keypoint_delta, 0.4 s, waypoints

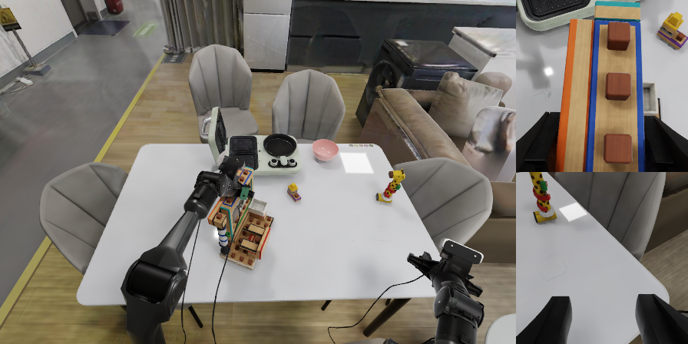R 502 648 291, 47 57 67, 83 -2 -56, 43. L -55 651 539, 22 79 57, 93 0 -36, 47. Camera 875, 2 73 69, 100 -2 0

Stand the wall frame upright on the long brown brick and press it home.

R500500500496500503504500498 L495526495484511490511512479
